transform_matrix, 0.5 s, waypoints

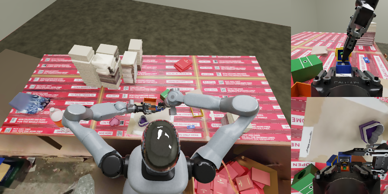R 471 -34 137, 32 28 -90, -17 96 24, 19. L 472 -22 109, 16 -95 -28, -99 -16 0, 36. Camera -154 36 1192, 56 3 -83, 3 -100 -2
right matrix: -0.932 -0.169 0.322 0.471 -0.076 0.957 0.280 -0.034 -0.356 0.237 -0.904 0.137; gripper: 0.019
left matrix: 0.044 -0.987 0.156 0.472 -0.277 -0.162 -0.947 -0.022 0.960 -0.002 -0.280 0.109; gripper: 0.036

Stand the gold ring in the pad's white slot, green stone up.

right matrix: -0.933 -0.162 0.321 0.469 -0.070 0.958 0.279 -0.032 -0.353 0.238 -0.905 0.129; gripper: 0.007
left matrix: 0.046 -0.986 0.163 0.471 -0.275 -0.169 -0.946 -0.022 0.960 -0.001 -0.279 0.110; gripper: 0.000
